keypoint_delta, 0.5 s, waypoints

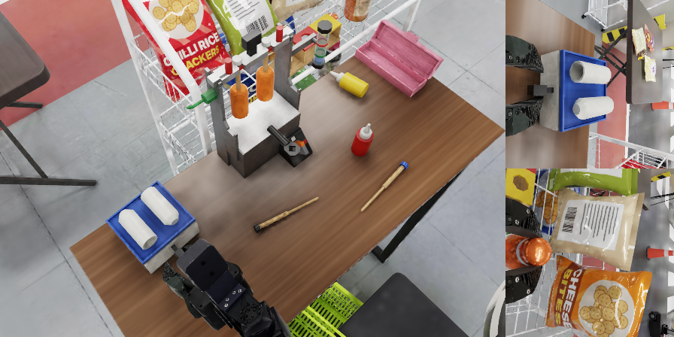R 247 630 859, -61 58 53, 65 0 76, 37. L -136 721 228, -58 57 57, 70 1 71, 35. Camera 774, -1 87 49, 100 1 0

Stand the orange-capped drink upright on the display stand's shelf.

R500503501522498529475498474 L503499502498499499504500506
